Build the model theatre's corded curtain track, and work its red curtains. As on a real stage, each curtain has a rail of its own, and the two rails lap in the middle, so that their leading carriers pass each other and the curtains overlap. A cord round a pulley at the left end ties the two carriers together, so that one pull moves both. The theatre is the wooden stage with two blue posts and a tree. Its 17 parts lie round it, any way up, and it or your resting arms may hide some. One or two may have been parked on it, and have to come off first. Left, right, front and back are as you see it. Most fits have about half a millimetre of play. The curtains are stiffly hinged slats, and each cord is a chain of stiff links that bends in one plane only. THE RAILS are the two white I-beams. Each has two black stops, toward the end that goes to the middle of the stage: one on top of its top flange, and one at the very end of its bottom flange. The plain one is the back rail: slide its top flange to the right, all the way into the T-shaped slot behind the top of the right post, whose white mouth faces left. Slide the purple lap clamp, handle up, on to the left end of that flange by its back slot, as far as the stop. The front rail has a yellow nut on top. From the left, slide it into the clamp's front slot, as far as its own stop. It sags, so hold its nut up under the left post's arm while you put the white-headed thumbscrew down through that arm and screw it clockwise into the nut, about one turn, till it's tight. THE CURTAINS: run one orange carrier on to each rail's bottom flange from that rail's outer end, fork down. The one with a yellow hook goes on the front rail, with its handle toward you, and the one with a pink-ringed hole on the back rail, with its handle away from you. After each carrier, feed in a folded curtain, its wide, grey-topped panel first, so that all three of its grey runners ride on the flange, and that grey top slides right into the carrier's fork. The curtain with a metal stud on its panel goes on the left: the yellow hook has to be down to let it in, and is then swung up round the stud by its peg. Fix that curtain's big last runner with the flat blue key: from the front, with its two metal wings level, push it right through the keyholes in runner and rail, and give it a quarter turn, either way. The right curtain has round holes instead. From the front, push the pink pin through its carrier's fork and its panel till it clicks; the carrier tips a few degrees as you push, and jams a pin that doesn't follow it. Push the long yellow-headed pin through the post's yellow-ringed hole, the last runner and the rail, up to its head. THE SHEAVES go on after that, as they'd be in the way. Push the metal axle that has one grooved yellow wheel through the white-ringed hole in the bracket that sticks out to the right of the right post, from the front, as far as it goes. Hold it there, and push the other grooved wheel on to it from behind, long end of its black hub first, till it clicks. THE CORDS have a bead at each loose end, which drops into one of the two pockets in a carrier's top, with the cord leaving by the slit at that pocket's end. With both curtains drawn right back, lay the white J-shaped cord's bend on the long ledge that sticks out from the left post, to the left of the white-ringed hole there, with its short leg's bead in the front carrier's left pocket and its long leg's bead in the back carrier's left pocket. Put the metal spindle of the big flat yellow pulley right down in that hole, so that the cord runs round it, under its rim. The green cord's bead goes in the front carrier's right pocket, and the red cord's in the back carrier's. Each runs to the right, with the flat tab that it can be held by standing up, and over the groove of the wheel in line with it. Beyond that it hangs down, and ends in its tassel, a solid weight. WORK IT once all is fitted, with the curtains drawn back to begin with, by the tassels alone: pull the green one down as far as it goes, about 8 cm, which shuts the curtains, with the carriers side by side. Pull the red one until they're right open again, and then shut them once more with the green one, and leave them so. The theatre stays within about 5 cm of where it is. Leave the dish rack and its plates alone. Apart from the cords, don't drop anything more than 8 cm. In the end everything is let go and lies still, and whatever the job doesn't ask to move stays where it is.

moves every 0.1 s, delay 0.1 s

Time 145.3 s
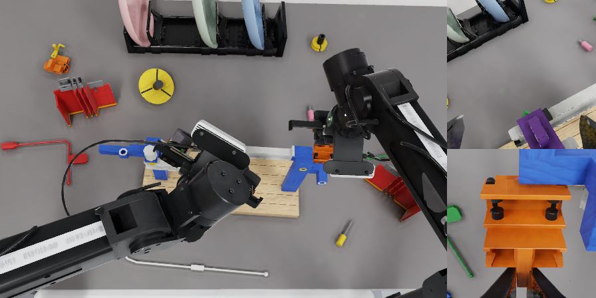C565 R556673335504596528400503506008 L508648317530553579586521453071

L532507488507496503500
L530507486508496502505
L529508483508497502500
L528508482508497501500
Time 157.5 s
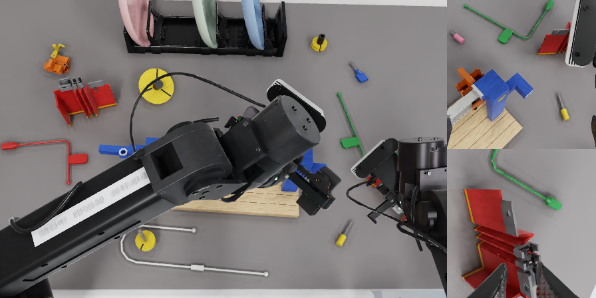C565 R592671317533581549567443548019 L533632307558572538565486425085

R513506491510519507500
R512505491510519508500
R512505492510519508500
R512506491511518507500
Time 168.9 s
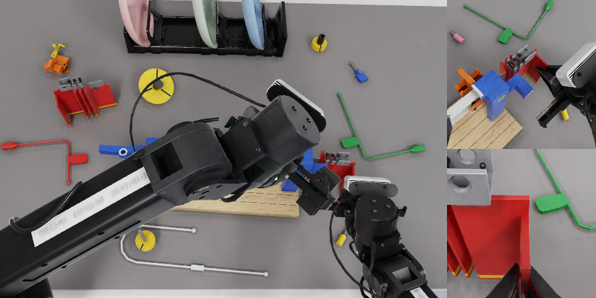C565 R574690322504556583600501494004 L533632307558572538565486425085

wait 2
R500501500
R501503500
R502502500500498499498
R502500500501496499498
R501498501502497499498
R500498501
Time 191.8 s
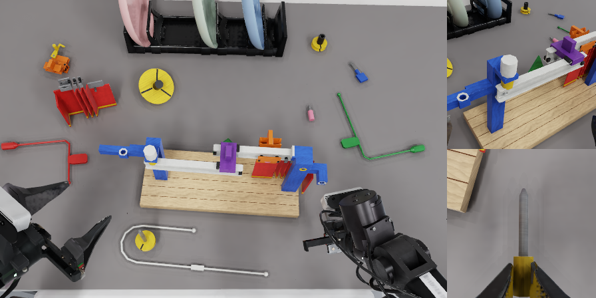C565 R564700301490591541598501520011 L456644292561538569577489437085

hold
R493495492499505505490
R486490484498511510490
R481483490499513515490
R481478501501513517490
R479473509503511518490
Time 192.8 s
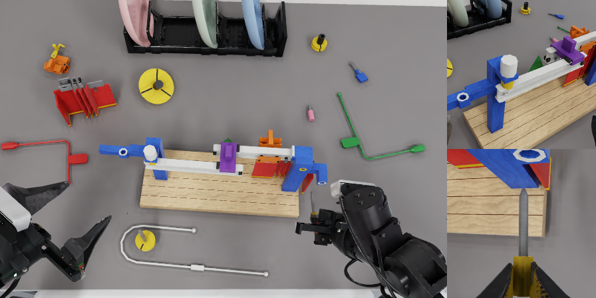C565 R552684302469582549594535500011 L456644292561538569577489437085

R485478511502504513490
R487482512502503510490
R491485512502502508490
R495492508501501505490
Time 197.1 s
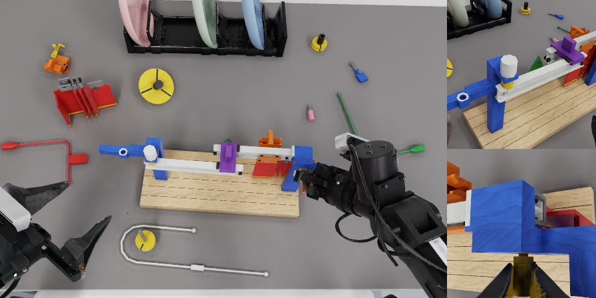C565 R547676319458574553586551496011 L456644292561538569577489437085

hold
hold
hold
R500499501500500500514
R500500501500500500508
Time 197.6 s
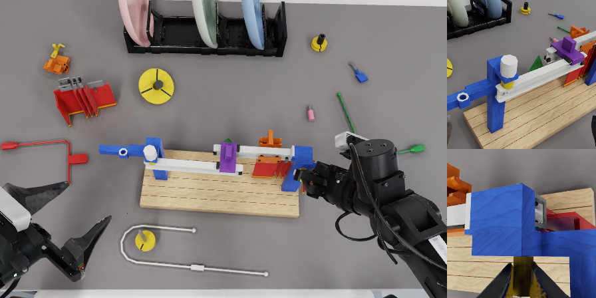C565 R547676320458574552586551496012 L456644292561538569577489437085

R500500501501500500505
R501502499
R501503498
R501503498
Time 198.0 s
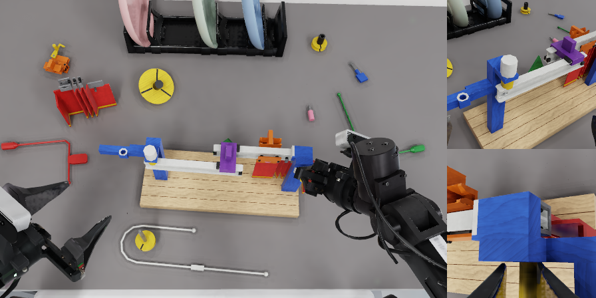C565 R547675320458573554585552497019 L456644292561538569577489437085

R501503498
R503497495
R506492491
R508487493
R508483498502500499500
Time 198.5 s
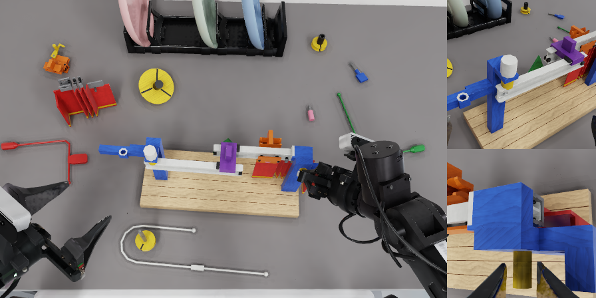C565 R549674318458574553586551496019 L456644292561538569577489437085

R509481504504500498500
R510480508505500497500
R510481520508500496500
R509483529510500495500
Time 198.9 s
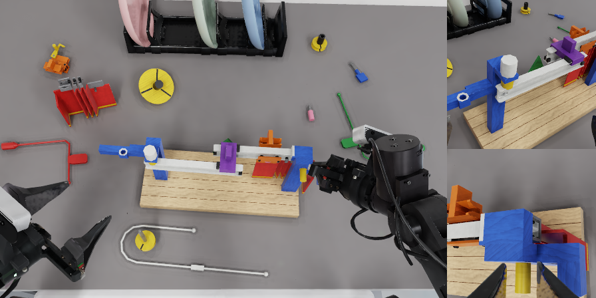C565 R552667321461572558587549498019 L456644292561538569577489437085

R509483533511500495500
R511481535512501494504
R512481536512502494500
R513481536513502493500
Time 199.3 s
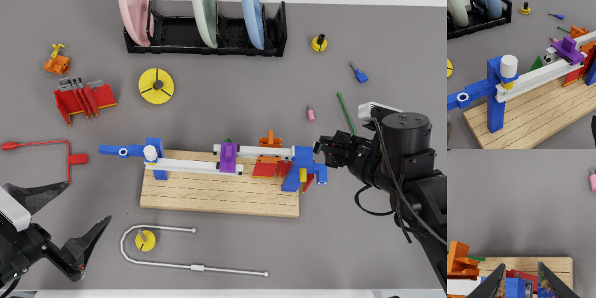C565 R556661332466567566590543503021 L456644292561538569577489437085

R515481535513502493500
R517481535512502492500
R517480535512502492500
R518480534512502492505
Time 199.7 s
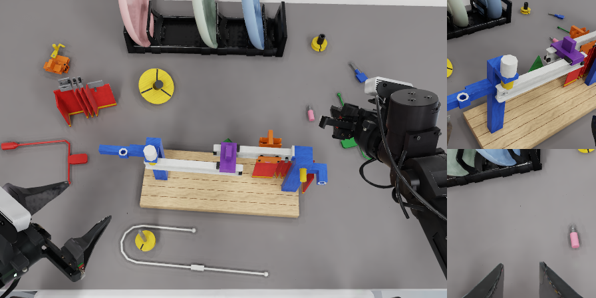C565 R562656345474560576594534506022 L456644292561538569577489437085

R519481533512503492505
R519481533511503492500
R521483532511503491500
R523484532511504491500
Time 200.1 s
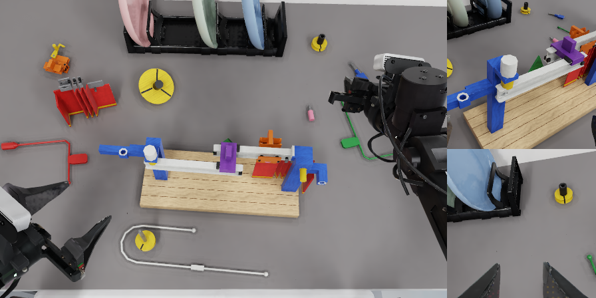C565 R569651357482552584597523506027 L456644292561538569577489437085

R523486531510504491500
R517500530507503491500
R512514528503502491500
R507513518501501494500
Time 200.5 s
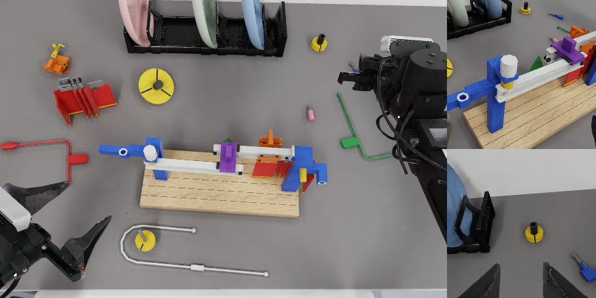C565 R576650369491545589599512504027 L456644292561538569577489437085

R501519510499500496500
R495526506497499498500
R493536505494499498500
R491537501494499498500
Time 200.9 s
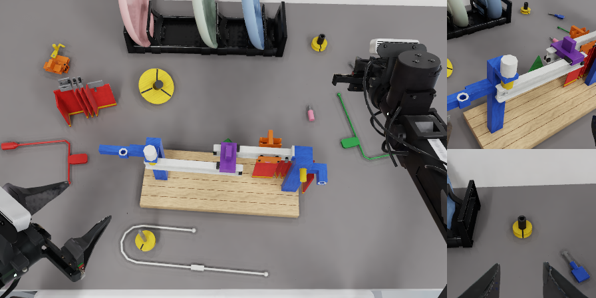C565 R577659372494548587600506503027 L456644292561538569577489437085

R489535499494499499500
R489536497493498499500
R489536496493498499500
R489537494493499499500
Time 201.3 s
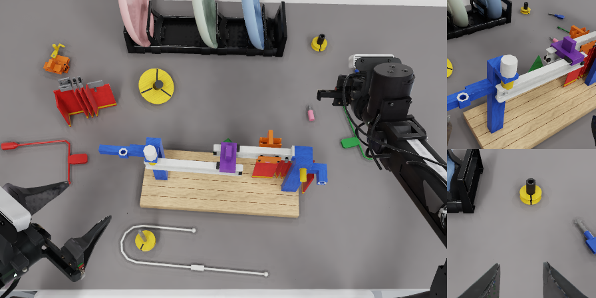C565 R573672371493556582600505505027 L456644292561538569577489437085

R490537493493499499500
R490537491493499498500
R491533491494499498500
R492528492495499499500
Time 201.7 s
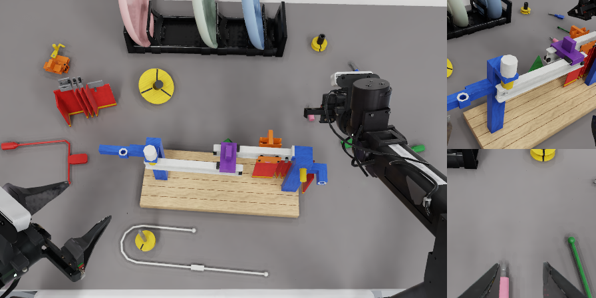C565 R569687368493564576600503507027 L456644292561538569577489437085

R493523494496499499500
R495519495496499499500
R496515495497499499500
R497513495
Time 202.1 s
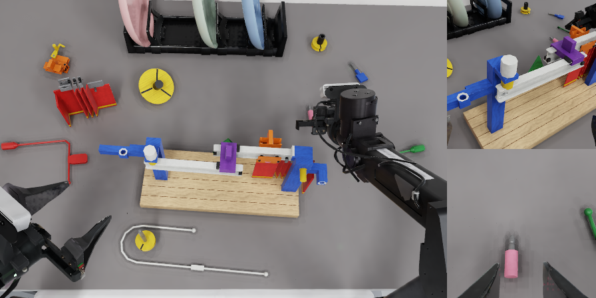C565 R567695366493569572600502508027 L456644292561538569577489437085

R497511496498500500500
R497510497
R497509497498500500500
R498510497
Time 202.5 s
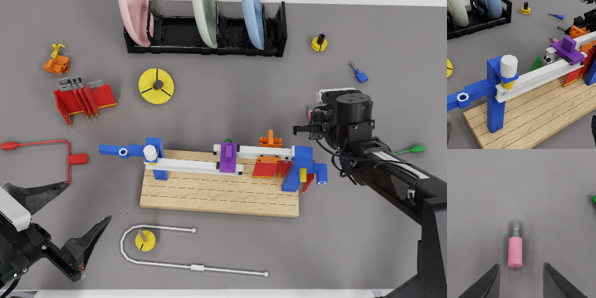C565 R566698364493570571600501509027 L456644292561538569577489437085

R498510497498500499500
R498508497
R498505498
R499503499
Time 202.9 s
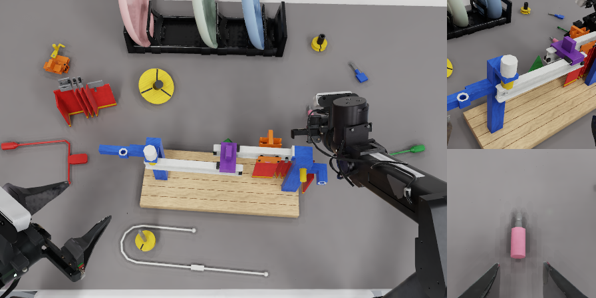C565 R566700363493571570600500510027 L456644292561538569577489437085

R500502500
R500502500
R499502500
hold
hold
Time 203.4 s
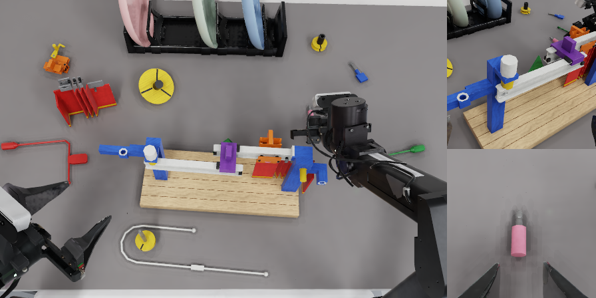C565 R565701363493572570600500510027 L456644292561538569577489437085

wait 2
R499506507
R498512512500501500500
R498512514501502500500
R498504511
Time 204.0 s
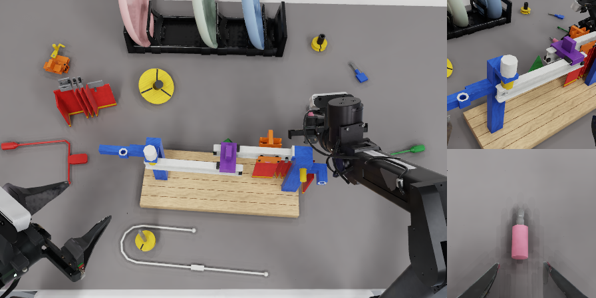C565 R565705365494572569600500509027 L456644292561538569577489437085

R499502510
R499503510
R499504509
R499502507
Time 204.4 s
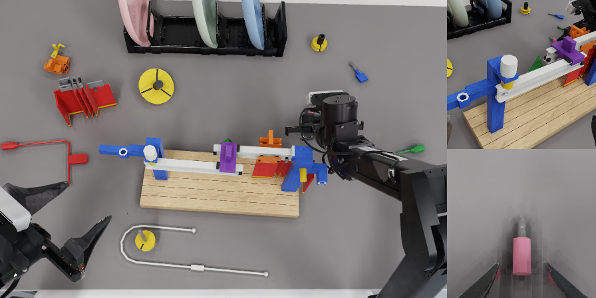C565 R564707368495572569600500508027 L456644292561538569577489437085

R499501507
R499502507
R499503507
R499503507
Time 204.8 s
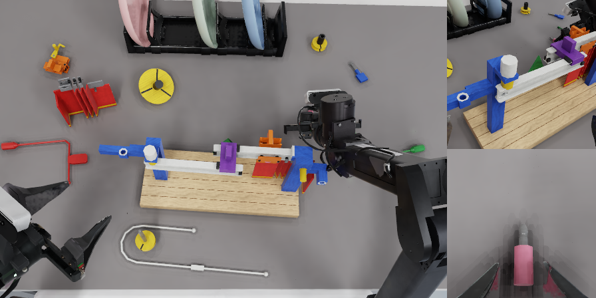C565 R564709370495572569600500508027 L456644292561538569577489437085

R499500505
R499499503
R499498502
R499498502
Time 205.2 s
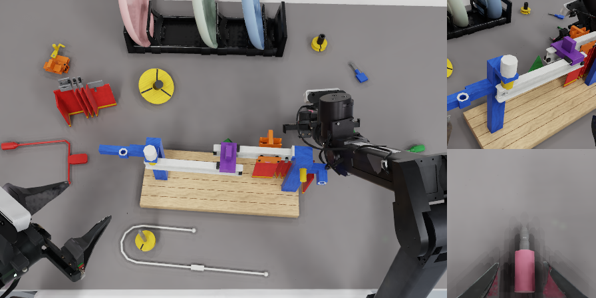C565 R564710371494572570600500508027 L456644292561538569577489437085

R499498502
R500498502
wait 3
R499500500500500501474
R499500500500500501474
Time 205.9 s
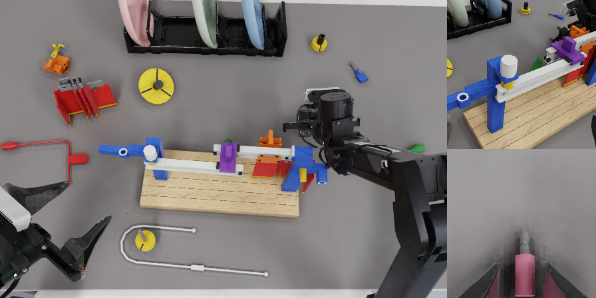C565 R564709372494571570600500508020 L456644292561538569577489437085

R500500500500500500487
R500500500501500500490
R500500500500500500490
R500500500500500500490
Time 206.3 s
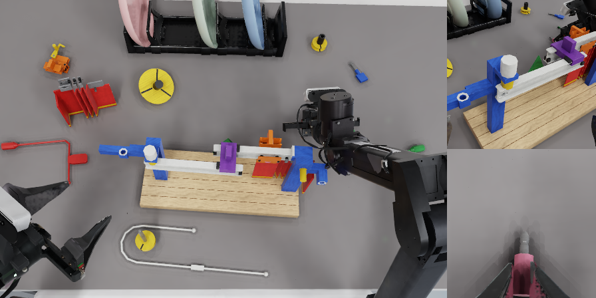C565 R564709372494571570600500508011 L456644292561538569577489437085

R500502499
hold
hold
hold
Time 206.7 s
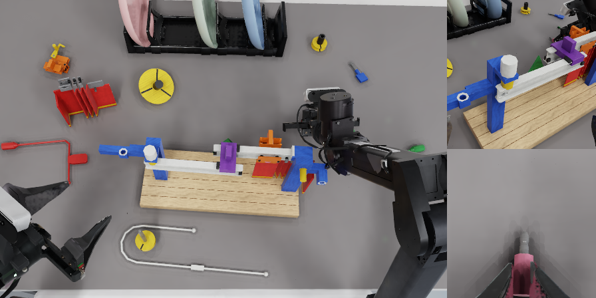C565 R564709372494571570600500508011 L456644292561538569577489437085

hold
R500489499
R500478499
R500469500
R501467501
R501482499
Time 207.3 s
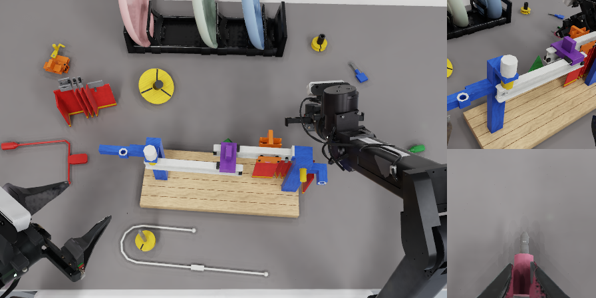C565 R564701372494571570600500508011 L456644292561538569577489437085

R500494499
hold
hold
hold
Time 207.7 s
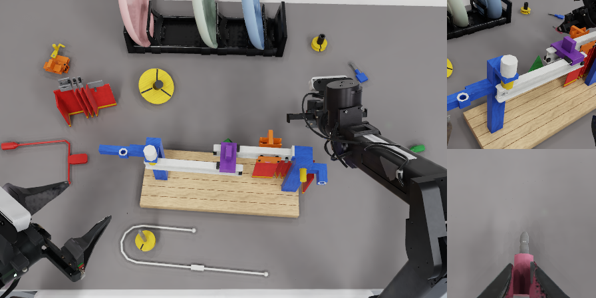C565 R564699371494571570600500508011 L456644292561538569577489437085

hold
R500498501
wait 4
R497486493501500504490 L509502507503504500500
R493473487503500509490 L518504515505508500500
R491467484503500512490 L522505521505509500500
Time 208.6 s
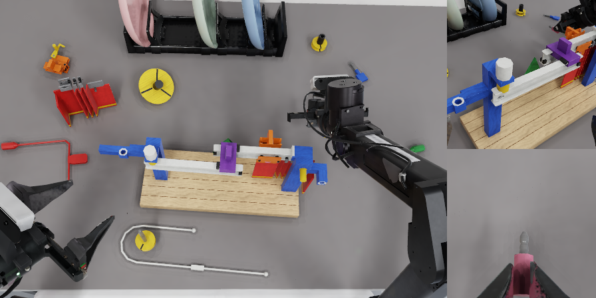C565 R563695370492570571600503508011 L458644293564537567575491434085

R491472480501499512490 L524504519506509499500
R491474476500499512490 L526505516507510499500
R492475477501499512490 L526505514507509499500
R492476476501500512490 L527507510507509499500
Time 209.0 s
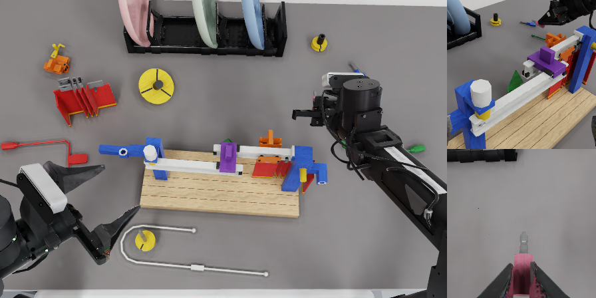C565 R560682364481565574598518510011 L467648299573533560565494424085

R492476474500499512490 L529508507507509499500
R492476474500499512490 L528508505507509499500
R492478472500498513490 L527508502507509498500
R493480470500499513490 L528509498507510497500
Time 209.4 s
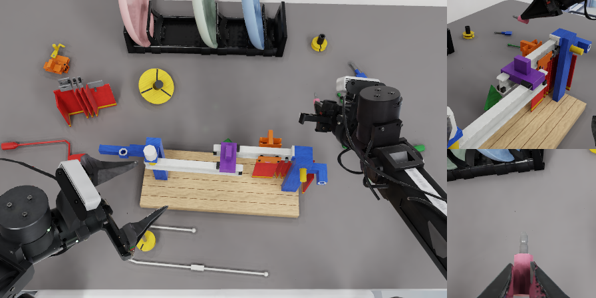C565 R557671355470559575594532512011 L478652301581528552554499416085

R493480471500499512490 L528510496507509497500
R491483469500497510490 L517505498505505498500
R488486467500495509490 L505499501503501499500
R488489466500495508490 L500498502
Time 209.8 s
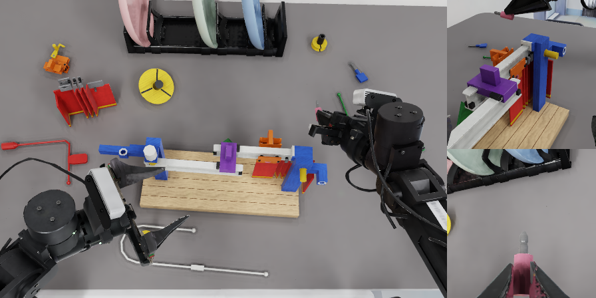C565 R554662344461552576588545515011 L486655300586522545545503411085

R484493467501494504490
R481498466502492500490
R482500469502492498490
R484505470503492495490
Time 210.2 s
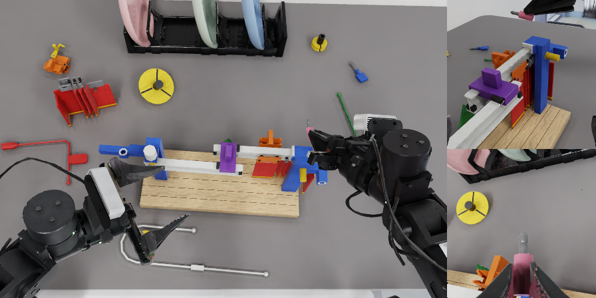C565 R548658331451548573584549524011 L486655300586522545546504411085

R484508469505491493490
R488508475505492493490
R489510476505492491491
R487513472505492489490
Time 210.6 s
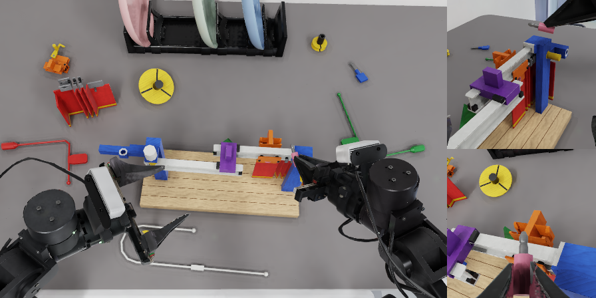C565 R541660320445547569583542537011 L486655300586522546546504411085

R490513476504493491491
R494517485500499491491
R493521490496504491491
R494523496491510492491
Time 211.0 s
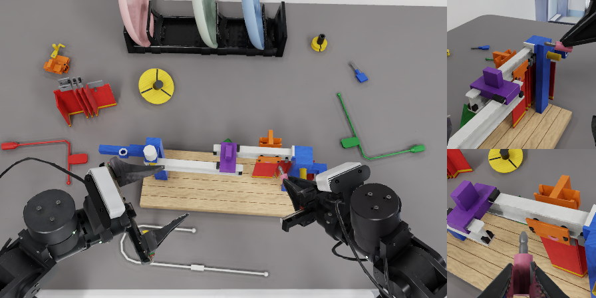C565 R536664312446552566584531545011 L486655300586522546546504411085

R498522504488514493491
R500517509489517495491
R499514511491518496491
R499513511494519496491
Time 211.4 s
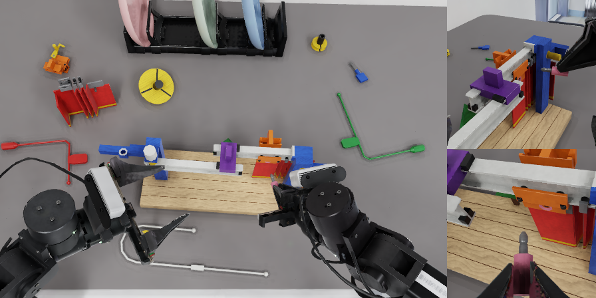C565 R533673313461566564592527527011 L486655300586522546546504411085

R499511510496518495491
R501506507498513497491
R502504506499511498491
R501504507500509497491
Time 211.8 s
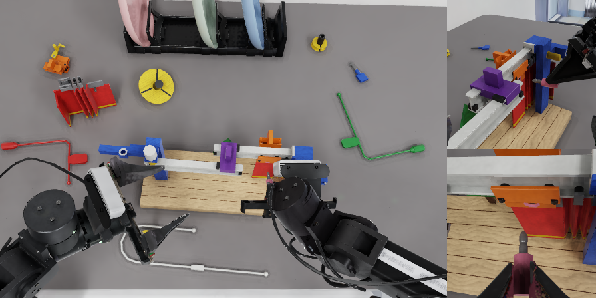C565 R532678315477572565597523509011 L486655300586522546546504411085

R501504507500509497491
R502502504500506498491
R502500505501505499491
R502501507501504498491
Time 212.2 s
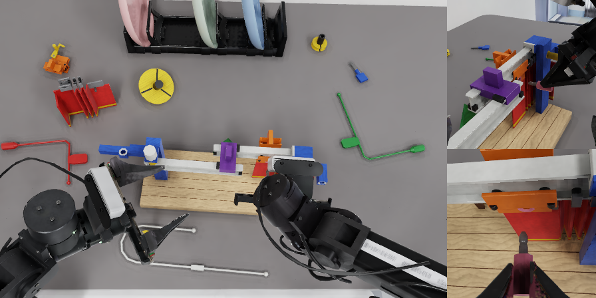C565 R532679317484574566598521501011 L486655300586522546546504411085

R502502509501505498491
R501500509502505498491
R502498506502503499491
R503498503
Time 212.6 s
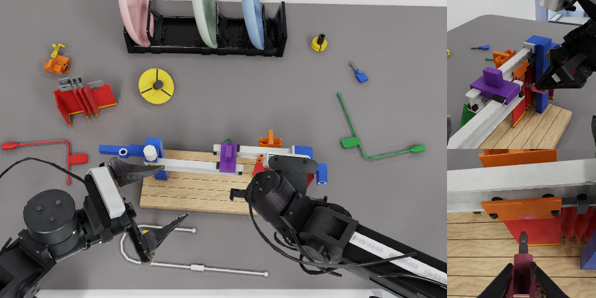C565 R531680319488574566598518498011 L486655300586522546546504411085

R502498502
R502498502
R502498502
R503499502
R502499501
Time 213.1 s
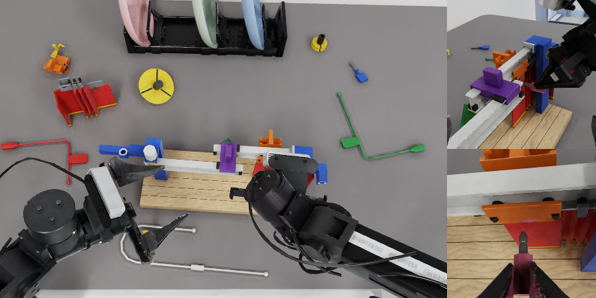C565 R531680319488574567598519497011 L486655300586522546546504411085

hold
hold
hold
hold
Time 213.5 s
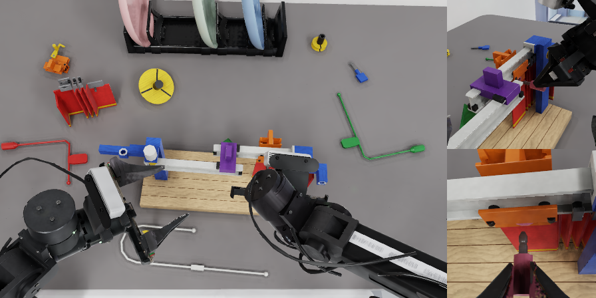C565 R531680320489573567598518497011 L486655300586522546546504411085

R501500501503501500491
R501499502506503500491
R501500502504502500491
hold
hold
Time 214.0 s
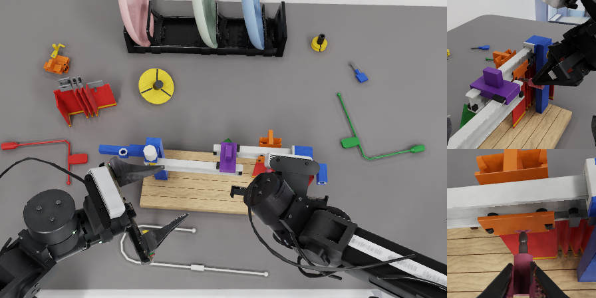C565 R532679320490570571598519495011 L486655300586522546546504411085

R500502499
R500502499
R501502499
hold
hold
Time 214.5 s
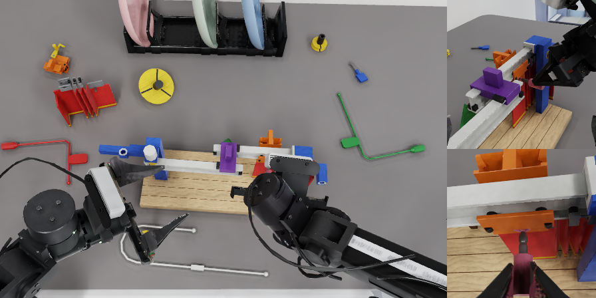C565 R532679320490570571598519495011 L486655300586522546546504411085

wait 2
R499500501501500500491
R499501503503501499491
R500501504503501499491
R501500505
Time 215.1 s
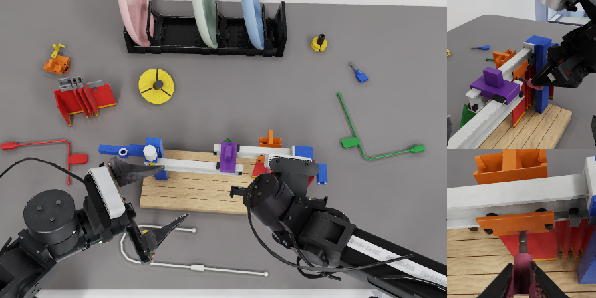C565 R532680321491569572598519495011 L486655300586522546546504411085

R501499505502500499491
R500500504
R501500505502500499491
R501500505
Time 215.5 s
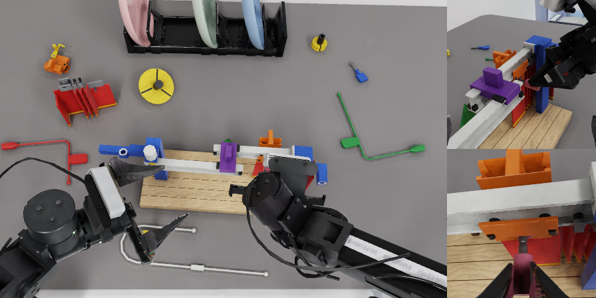C565 R531680322490567573598519495011 L486655300586522546546504411085

R501500505502500499491
R501500505
R501500506
R500499506502500499491
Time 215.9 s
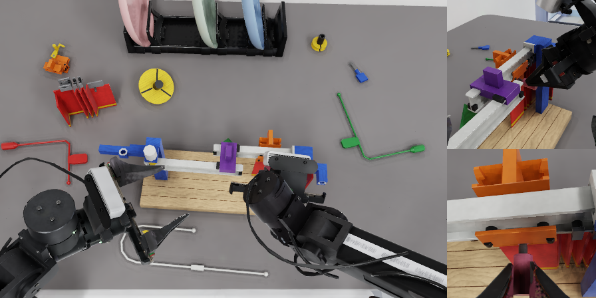C565 R532680323491566574598519495011 L486655300586522546546504411085

R500499506
R500499506
R500499505
R500499503
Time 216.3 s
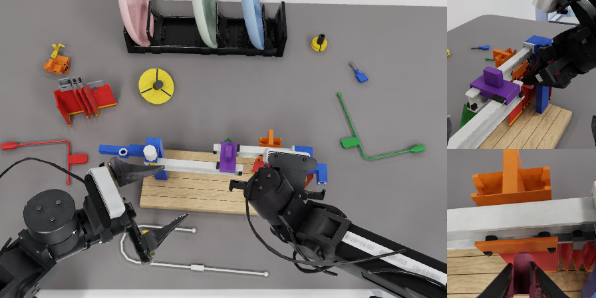C565 R532680325491565575598518496011 L486655300586522546546504411085

hold
hold
R500500502502499500491
R500500502503499500491
R500499502503499500491
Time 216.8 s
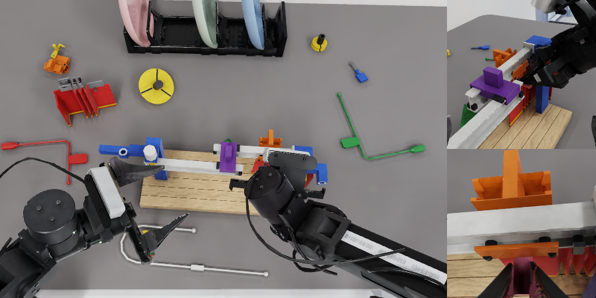C565 R532680325491564576598518496011 L486655300586522546546504411085

R500499502503499499491
R500500502
R500499503
R501499503
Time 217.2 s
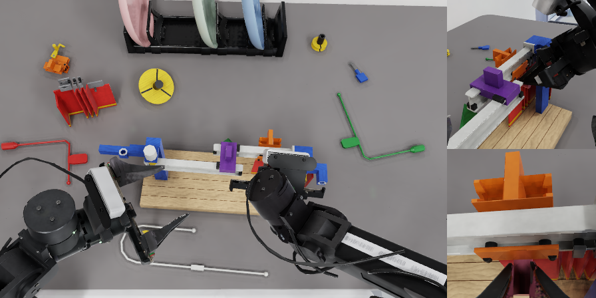C565 R532680326490563577598518498011 L486655300586522546546504411085

R501499502
R501499502
R501499502
R501499503
R500499502
